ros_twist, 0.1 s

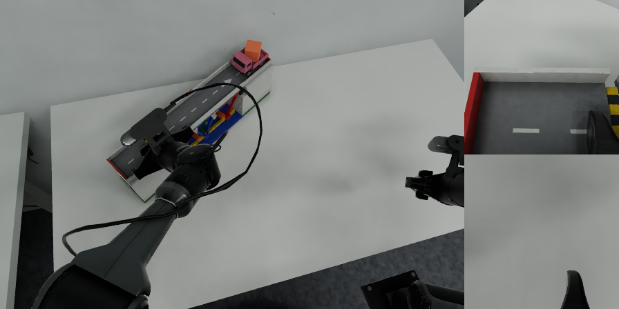R 206 -395 126, 37 -17 -91, -42 -91 0, 44. L 445 146 131, 66 42 -63, 52 -85 -2, 22. Camera 98 54 740, 41 -11 -90, -26 -97 0

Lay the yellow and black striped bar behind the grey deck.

right_twist: {linear: {x: 0.000, y: 0.000, z: 0.000}, angular: {x: 0.00, y: 0.00, z: 0.00}}
right_gripper: {position: 0.044}
left_twist: {linear: {x: 0.001, y: 0.003, z: 0.096}, angular: {x: -0.03, y: 0.00, z: 0.01}}
left_gripper: {position: 0.022}
